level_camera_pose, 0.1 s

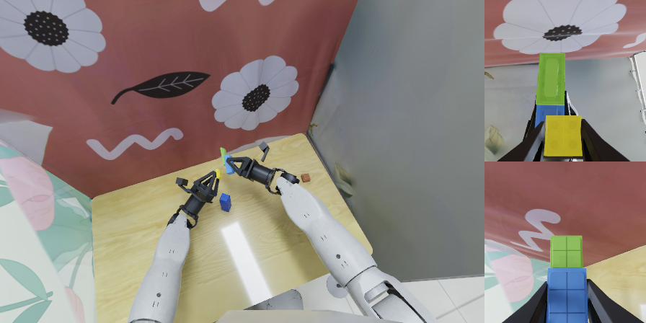R -42 731 408, -88 8 47, 23 93 28, 31. L -97 742 359, 57 -35 74, -24 -94 -26, 30. Base. Head 0 61. Camera 962, 0 87 49, 100 0 0
R490683352412508547523593528031 L476686340557465574476406474030 B500500500 E500500

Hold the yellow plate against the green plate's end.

R489682351413508548524593527021 L476686340557465574476406474020
